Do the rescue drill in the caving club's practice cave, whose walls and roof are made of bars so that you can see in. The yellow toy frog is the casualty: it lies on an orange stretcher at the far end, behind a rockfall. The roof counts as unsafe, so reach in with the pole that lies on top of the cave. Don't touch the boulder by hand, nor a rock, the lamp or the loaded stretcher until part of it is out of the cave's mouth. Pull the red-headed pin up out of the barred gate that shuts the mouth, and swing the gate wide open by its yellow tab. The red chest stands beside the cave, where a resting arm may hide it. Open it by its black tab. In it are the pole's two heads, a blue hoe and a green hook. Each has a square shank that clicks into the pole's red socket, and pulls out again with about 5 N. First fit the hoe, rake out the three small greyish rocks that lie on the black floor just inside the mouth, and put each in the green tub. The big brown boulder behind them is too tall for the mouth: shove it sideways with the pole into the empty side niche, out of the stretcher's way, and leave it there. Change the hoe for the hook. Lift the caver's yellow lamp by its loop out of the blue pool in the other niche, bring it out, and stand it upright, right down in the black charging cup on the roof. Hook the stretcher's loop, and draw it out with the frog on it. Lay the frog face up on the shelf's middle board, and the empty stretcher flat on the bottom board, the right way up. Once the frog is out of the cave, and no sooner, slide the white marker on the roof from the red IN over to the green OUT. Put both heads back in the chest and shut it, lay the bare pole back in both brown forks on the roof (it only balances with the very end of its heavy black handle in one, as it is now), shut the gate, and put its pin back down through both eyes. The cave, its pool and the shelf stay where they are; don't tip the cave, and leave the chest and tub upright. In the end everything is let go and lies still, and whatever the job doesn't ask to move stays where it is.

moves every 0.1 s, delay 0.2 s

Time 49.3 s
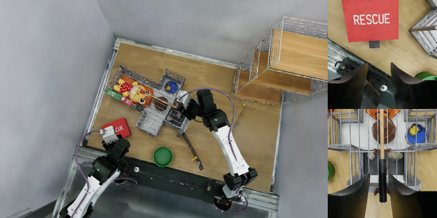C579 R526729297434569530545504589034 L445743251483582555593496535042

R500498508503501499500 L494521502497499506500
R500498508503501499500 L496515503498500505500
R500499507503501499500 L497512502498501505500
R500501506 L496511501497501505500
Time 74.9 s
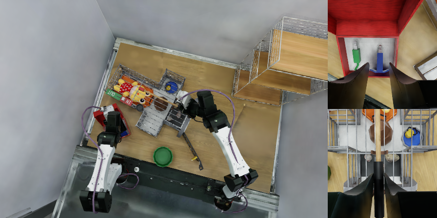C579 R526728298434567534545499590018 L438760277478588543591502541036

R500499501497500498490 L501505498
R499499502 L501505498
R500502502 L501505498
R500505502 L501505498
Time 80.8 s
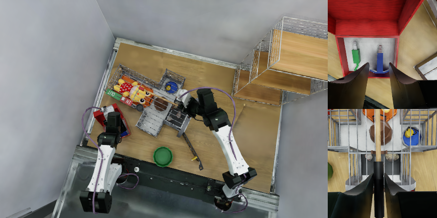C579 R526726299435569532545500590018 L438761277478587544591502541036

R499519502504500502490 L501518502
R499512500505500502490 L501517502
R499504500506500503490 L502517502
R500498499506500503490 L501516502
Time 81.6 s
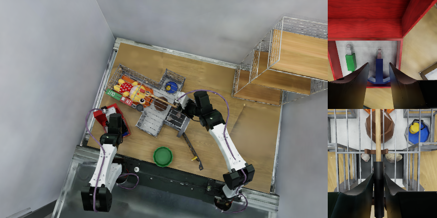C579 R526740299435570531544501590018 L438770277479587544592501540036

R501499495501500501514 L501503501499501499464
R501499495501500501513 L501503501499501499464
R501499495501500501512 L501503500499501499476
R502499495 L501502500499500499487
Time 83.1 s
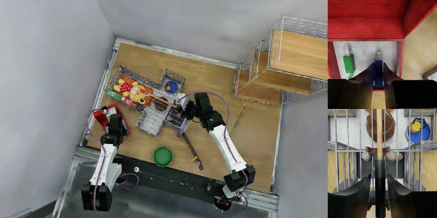C579 R526741298435569532544501590030 L438772276479587544592501540013

R497498503 L500479490495501499490
R498499503 L501473492497501499490
R498500502 L501473494
L501479494
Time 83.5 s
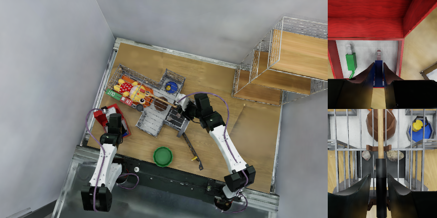C579 R526742298435569532544501590030 L438769276479588543592502540013

L501483496
L501485498499500499490
L501485500
L501485502
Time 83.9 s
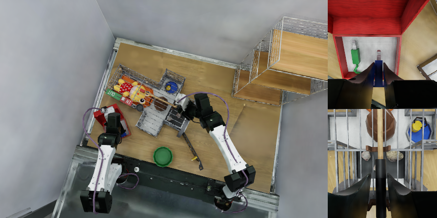C579 R526742298435569532544500590030 L438763275479588542592502540013

L501485503501501499490
L501485503
L501487503501500499490
L501489502
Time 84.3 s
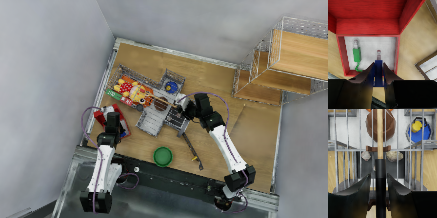C579 R526742298435569532544500590030 L438760276479588543592502540013

L501492501
L501494500
L501495500
L501495501
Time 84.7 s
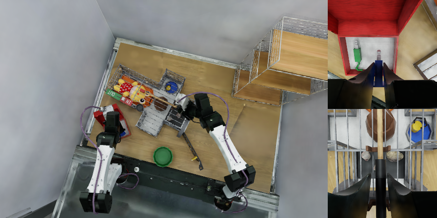C579 R526742298435569532545501590030 L438759276479588543592502540013

L501495501
L501496501
L501496501
L501496501
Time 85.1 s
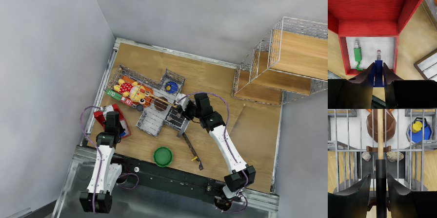C579 R526742298435569532545501590030 L438758276479588543592502540013

L501496501
L501496501
R500502500 L501496501
R500502500 L501496501
R500502500 L501497501
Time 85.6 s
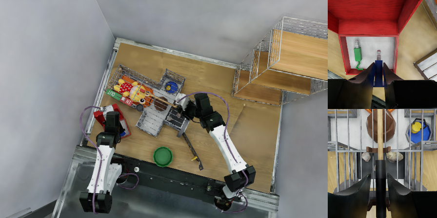C579 R526741298435569532545501590030 L438758276479588543592502540013

hold
hold
hold
hold
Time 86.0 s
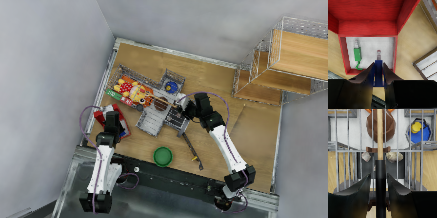C579 R526741298435569532545501590030 L438757277480588543592502540014

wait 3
R499499501 L499488492497501500490
R498497502 L499477484493501501490
R498498501 L503463486493506500490
L508458489493510500490
R500503496 L511462491493513500490
R500503496499500499470 L516467495494519500490
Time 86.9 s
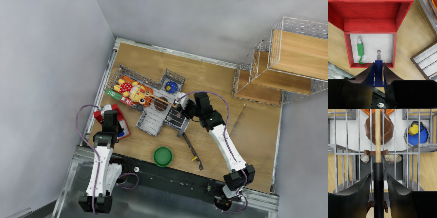C579 R525741300434568533545500590030 L438751276480589542592502540013

R500503496499500499470 L521470498495524500490
R500503496498500499481 L518481498496521500490
R500503496499500498483 L519482499497522500490
R500503496499500499483 L521484499497524501490
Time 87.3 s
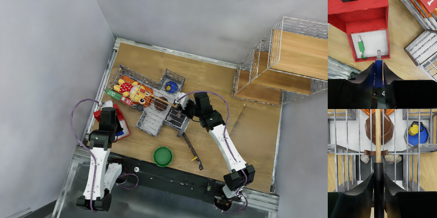C579 R525741300434568533545500590018 L442736277488589544597501525013

R500503496499500499483 L525481501498528501490
R500503496 L527479504499530500490
R500503496 L526482504500530500490
R500503496 L526484504501530500490
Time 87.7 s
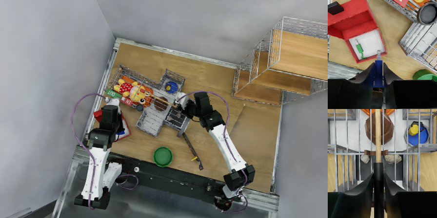C579 R525741300434568533545500590018 L446730278495589545600501507013

R500503496 L526486504504531499490
R500503496 L526487504506531499490
R500492495 L526488506509530498490
R500481494499499500490 L528487509512531498490
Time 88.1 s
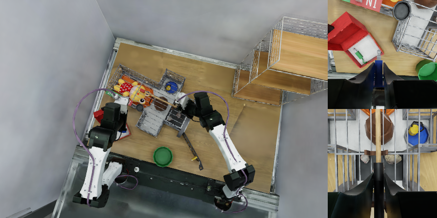C579 R525741300434568533545500590018 L453723280510588547598501478013

R500472492 L527490509513531497490
R501464493498499500490 L527491508515530496490
R501456499502499501490 L525494507516530495490
R502453504505499501490 L525498505516530495490
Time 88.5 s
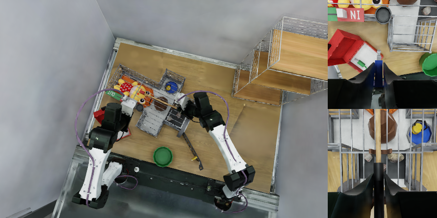C579 R525738297435569530544502590018 L459721281523584549589502454013

R513458498510496500490 L525502504515530495490
R523463492514494499490 L525502505515530495490
R534470484518492498490 L524502506515529495490
R540463477523490499490 L523502505515529495490
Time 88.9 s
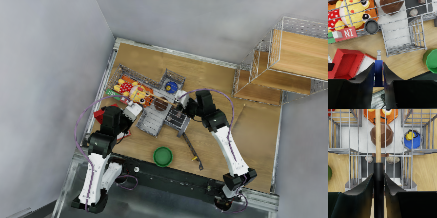C579 R525727298434568532543498590018 L464719281539577551575506434013

R543455477527490500490 L522502504515527495490
R540451481530489501490 L521502503514526495490
R533457484528489501490 L519501503513523495490
R533468483526488500490 L518501502512522495490
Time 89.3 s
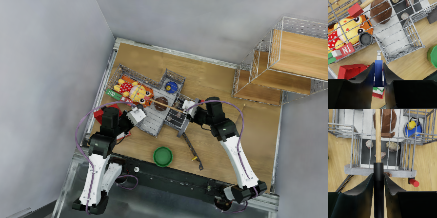C579 R535727290436569533537491592018 L467720282551571549560511421013

R534476482524488499490 L518502502512521495490
R534480482523489498490 L518503500511521496490
R534482480524489498490 L518503500511521495490
R532484479525488499490 L518503500511522495490
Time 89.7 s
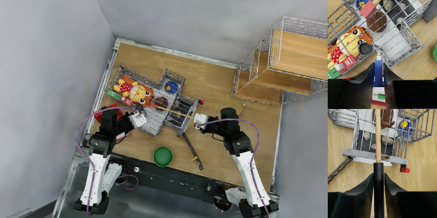C579 R547721281434564539529473592018 L471720283562564545544519412013

R529487480523488499490 L517504499510520495490
R528493482518491499490 L517505499509520495490
R527499483514494498490 L517506499508520495490
R528508481509497498490 L517508499508520495490
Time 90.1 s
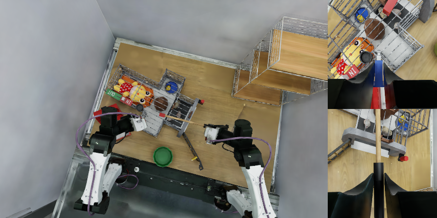C579 R557722274433561543523461589018 L473720283570559541532525409013

R520505485507497499490 L514508499506516496490
R511497491507497500490 L516508496506519495490
R501491496506496501490 L517507495508522495490
R498490498506496502490 L519508494509525494490
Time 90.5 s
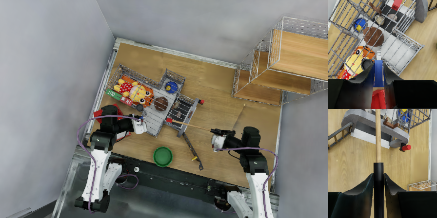C579 R566726268435560546521455587018 L476721283577555534518532407013

R499490498505497502490 L519508492509527494490
R499490498505497502490 L520504493509526493490
R499490498505497502490 L521501496510525493490
R499490498505497502490 L525497496509521493490
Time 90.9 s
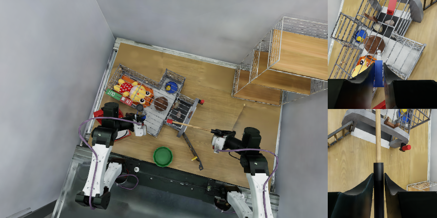C579 R566726268434560546519454587018 L479722284583551523500540408013

R500490498505497502490 L527494495508517493490
R500490498505498502490 L527495493505513493490
R500490499504498502490 L524495494504510494490
R500490498504498502490 L520497494502507495490
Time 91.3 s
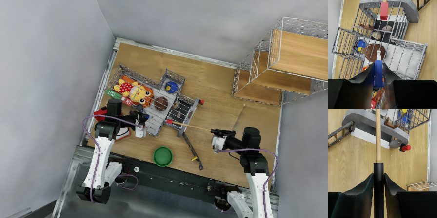C579 R566726268434560546519454587018 L483724285586549514488546412013

R500490499504498502490 L517499493500505496490
R500490499504498502490 L516501491498504496490
R500490499504498502490 L515502490497503497490
R500490499504498502490 L514503489496502498490
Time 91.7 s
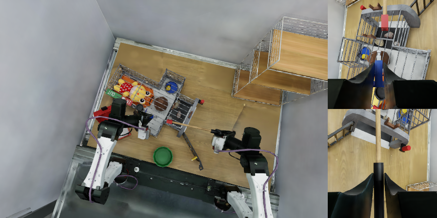C579 R566726268434560546519454587018 L489722285588546510483551416013

R500490499504498502490 L511505489496501498490
R500491499504498501490 L507506491496501499490
R500492499504499501490 L504508493497500499490
R499494499 L503508494497500500490
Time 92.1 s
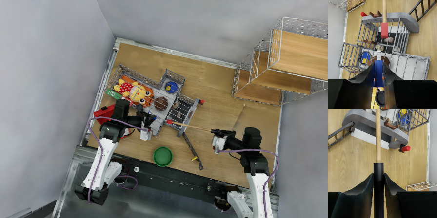C579 R566725267433559546519453587018 L492721283589544508482551416013

R500496500 L503508494497501500490
L503508494497501500490
L503508494497501500490
L503508494497501500490
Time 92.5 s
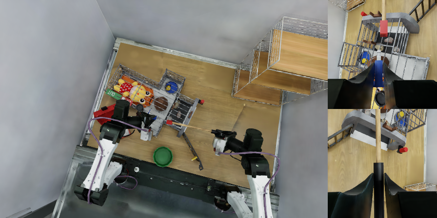C579 R566724267433557547518452586018 L492721283589544509483551416013

L503508494497501500490
L504508494497501499490
L504508494497501499490
L503506495
L502504496
L502503496
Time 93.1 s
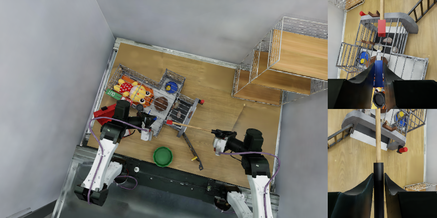C579 R566724267432557547518451585018 L492722283589545509483550415013

L502503496
L502503496
L502503496
L502503496
L502503496
L502503497
L502501498
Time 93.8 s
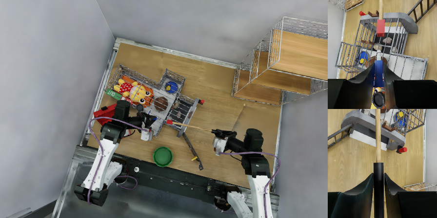C579 R566723267432557547518451585018 L492722283589545508483550415013

L501500498
L501499499
L501499499
hold
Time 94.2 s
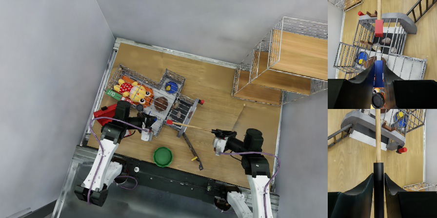C579 R566724267432557547518451585018 L492723282589545508483549414013

hold
L503499499
L505500500
L508500499500500500490
L510501499
L508501500
L506501502
L505501503
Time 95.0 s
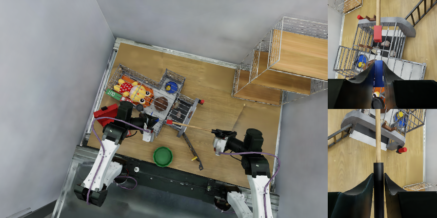C579 R566723267432557547518451585018 L495723281590544506482549415014

L503501503
L503500502
L503499502501499501490
L503500502
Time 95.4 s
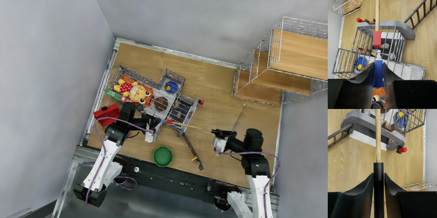C579 R566723267432557547518451585018 L498723280590543506482548414014

L502500502
L500500503
L499501504
L499501504501498502490
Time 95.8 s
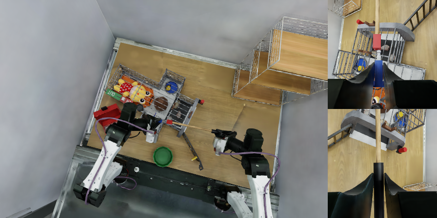C579 R566723267432557547518451585018 L499722280590543505481548415014

L499501504502498502490
L499501504501498502490
L498501504
L498500505
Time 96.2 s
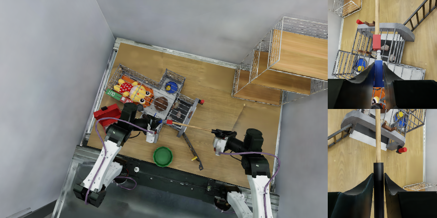C579 R566723267432557547518451585018 L499722279590543505481548414014

L498500505
L498500504
L498500504
L498500504
L498500504
L498500505
L498500504
L499500503
L499499503
L499499503
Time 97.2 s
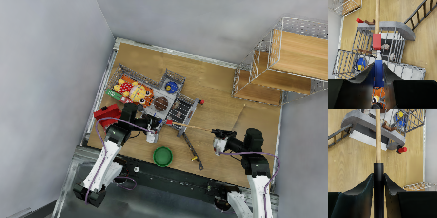C579 R566723267432557547518451585018 L499723280590544506482548414014

L499499502
L500499502
L500499502
L500499502
L500499502
L500499502
L500499502
L500498502
L500498502
L500498501
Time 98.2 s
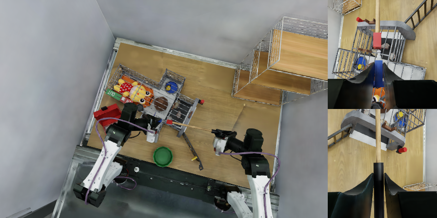C579 R566723267432557547518451585018 L498723280589545506482548414013

L500498501
L500498501
L500498501
L500498501
L500498501
L500498501
L500498501
L500498501
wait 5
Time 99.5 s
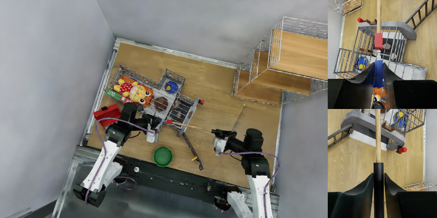C579 R566723267432557547518451585018 L499722280589544507482549415013

L500502501
L501503502500502500490
L501502502
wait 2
L500498498
L500499498
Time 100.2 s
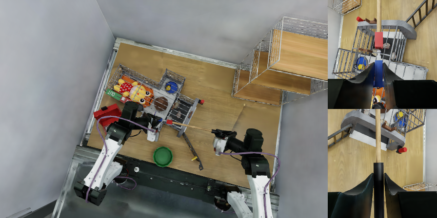C579 R566723267432557547518451585018 L499723281589545506481548415013

L500499498
L500499498
L500499498
L500499498
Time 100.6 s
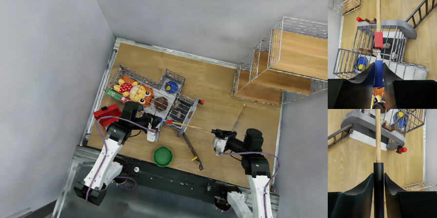C579 R566723267432557547518451585018 L499723281589545506481549415013

L500499498
L501499498
L501499498
L501499498
L500499498
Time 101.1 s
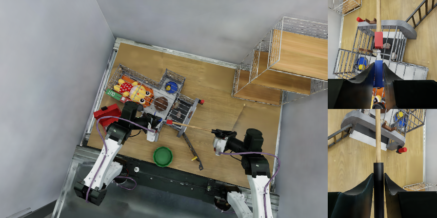C579 R566723267432557547518451585018 L499723281589545506481549415013

L500499498
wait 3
L502498501501499499490
L503497503503498499490
L505498503503497499490
L507501502502497500490
L509504501
